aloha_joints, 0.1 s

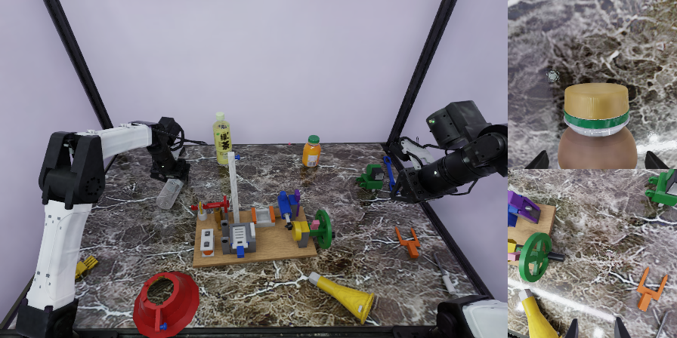R joints 14 62 68 -68 -6 -1, 237 -330 222, 42 21 -88, 27 -96 -10, 27. L joints -15 134 112 -52 -2 -5, 499 273 29, 25 -4 -97, -15 -99 0, 75. Camera -171 -6 653, 76 1 -65, 0 -100 -1
[-0.257, 2.342, 1.947, -0.916, -0.032, -0.093, 0.78, 0.250, 1.089, 1.190, -1.192, -0.101, -0.026, 0.28]

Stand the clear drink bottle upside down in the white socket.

[-0.256, 2.338, 1.948, -0.916, -0.035, -0.095, 0.79, 0.250, 1.089, 1.190, -1.192, -0.101, -0.026, 0.27]
